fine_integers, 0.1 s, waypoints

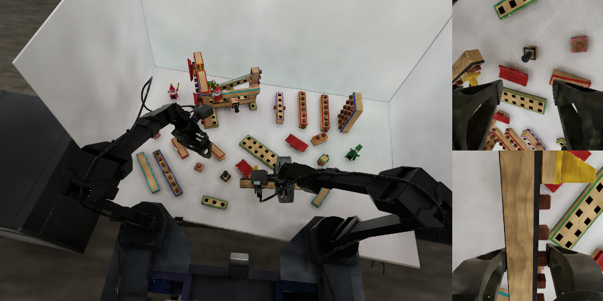R 196 -138 107, 29 2 -96, 96 4 29, 43. L 249 136 195, -8 -38 -92, 55 75 -36, 54. Camera -197 31 996, 50 3 -87, 7 -100 1
19608,-13821,10654,20222,21175,3158,4266,24922,13615,19489,9085,29106,-6099,5438

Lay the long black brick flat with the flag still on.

21568,-13179,13154,19026,21135,4472,0,25465,11649,20889,9782,28460,-7616,5374
